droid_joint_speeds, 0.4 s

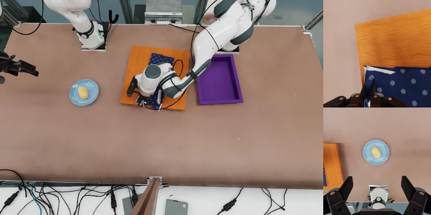R joints 3 1 -7 -93 2 87 -1, 532 -546 444, -13 5 -99, -4 -100 -4, 89. L joints -25 59 -34 -69 27 133 47, 517 -104 94, 3 -27 -96, -96 28 -10, 12. Camera 878 33 1050, -32 -1 -95, -2 100 -1

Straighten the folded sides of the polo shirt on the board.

[0.00, 0.00, 0.00, 0.00, 0.00, 0.00, 0.00, 0.00, -0.23, -0.20, 0.13, 0.13, 0.12, -0.42, -0.28, 1.00]
